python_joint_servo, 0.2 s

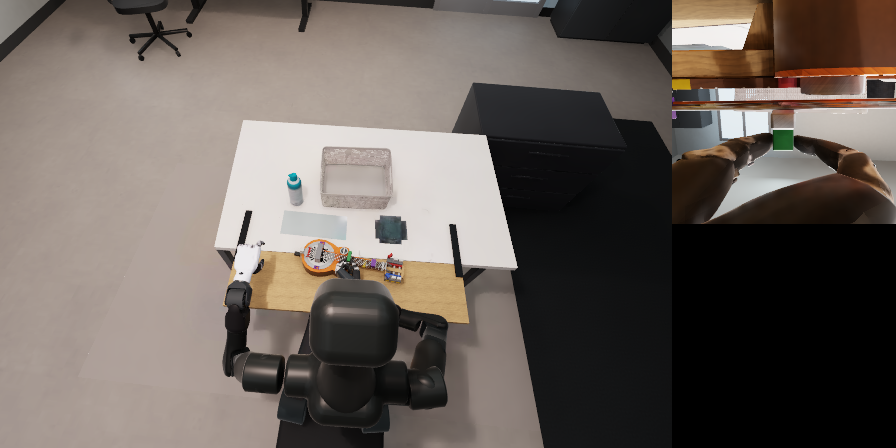R joints -41 -23 72 -3 -140 5 28, 467 3 96, 97 -13 -21, 13 99 2, 13, tips -15 98 166, -15 138 176, -33 104 137, -39 104 115, -53 104 115. L joints -10 29 17 -31 56 4 -39, 422 327 180, 48 -43 -76, 84 -4 55, 55, tips 41 99 150, 42 175 146, 50 116 106, 63 116 91, 86 113 82. Camera -88 29 1286, 52 3 -86, 8 -100 2
right.servo_j([-0.716, -0.409, 1.259, -0.060, -2.446, 0.094, 0.481])
right.gripper.move(0.013)
right.move_thumb(-0.015, 0.098, 0.166)
right.move_index(-0.015, 0.138, 0.176)
right.move_middle(-0.033, 0.104, 0.137)
right.move_ring(-0.039, 0.104, 0.115)
right.move_little(-0.053, 0.104, 0.115)
left.servo_j([-0.183, 0.504, 0.292, -0.542, 0.973, 0.076, -0.689])
left.gripper.move(0.055)
left.move_thumb(0.041, 0.099, 0.150)
left.move_index(0.042, 0.175, 0.146)
left.move_middle(0.050, 0.116, 0.106)
left.move_ring(0.063, 0.116, 0.091)
left.move_little(0.086, 0.113, 0.082)

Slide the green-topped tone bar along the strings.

right.servo_j([-0.719, -0.409, 1.263, -0.058, -2.446, 0.098, 0.483])
right.gripper.move(0.000)
left.servo_j([-0.167, 0.500, 0.315, -0.534, 0.974, 0.056, -0.669])
left.gripper.move(0.060)
left.move_thumb(0.041, 0.100, 0.150)
